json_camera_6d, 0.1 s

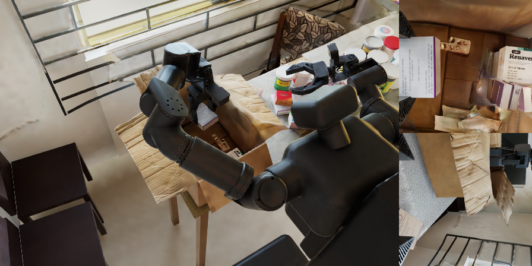R 349 -202 1417, -95 23 21, -7 -81 58, 95. L 14 -58 1314, 7 63 77, -77 52 -35, 68. Camera 1209, 1 -58 -81
{"right": {"position": [0.349, -0.202, 1.417], "rotation": [-0.306, -0.538, -0.785, -0.072, -0.809, 0.583], "gripper": 0.095}, "left": {"position": [0.014, -0.058, 1.314], "rotation": [0.628, 0.574, -0.526, -0.775, 0.524, -0.353], "gripper": 0.068}}

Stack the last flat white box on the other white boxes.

{"right": {"position": [0.328, -0.229, 1.382], "rotation": [-0.310, -0.499, -0.810, -0.165, -0.810, 0.562], "gripper": 0.095}, "left": {"position": [0.021, -0.080, 1.273], "rotation": [0.789, 0.432, -0.437, -0.607, 0.657, -0.447], "gripper": 0.054}}
